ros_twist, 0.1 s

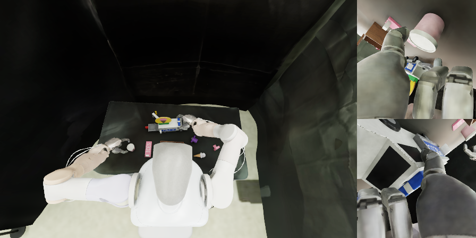R 499 -46 79, -5 58 -81, -100 -10 -1, 73, tips -57 -57 202, -56 -147 200, -22 -78 98, -3 -80 91, 16 -86 80. L 307 357 61, -1 -50 -87, 100 -3 0, 67, tips -53 59 199, -51 138 199, -25 78 97, -3 80 94, 15 86 83. Camera -11 -22 1219, 44 -1 -90, 1 -100 2

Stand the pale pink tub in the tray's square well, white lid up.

right_twist: {linear: {x: 0.000, y: 0.000, z: 0.000}, angular: {x: 0.00, y: 0.00, z: 0.00}}
right_gripper: {position: 0.054}
right_thumb: {thumb_x: 0.000, thumb_y: 0.000, thumb_z: 0.000}
right_index: {index_x: 0.000, index_y: 0.000, index_z: 0.000}
right_middle: {middle_x: 0.000, middle_y: 0.000, middle_z: 0.000}
right_ring: {ring_x: 0.000, ring_y: 0.000, ring_z: 0.000}
right_little: {little_x: 0.000, little_y: 0.000, little_z: 0.000}
left_twist: {linear: {x: 0.002, y: -0.052, z: -0.069}, angular: {x: 0.01, y: 0.06, z: -0.04}}
left_gripper: {position: 0.068}
left_thumb: {thumb_x: 0.000, thumb_y: 0.000, thumb_z: 0.000}
left_index: {index_x: 0.000, index_y: 0.000, index_z: 0.000}
left_middle: {middle_x: 0.000, middle_y: 0.000, middle_z: 0.000}
left_ring: {ring_x: 0.000, ring_y: 0.000, ring_z: 0.000}
left_little: {little_x: 0.000, little_y: 0.000, little_z: 0.000}
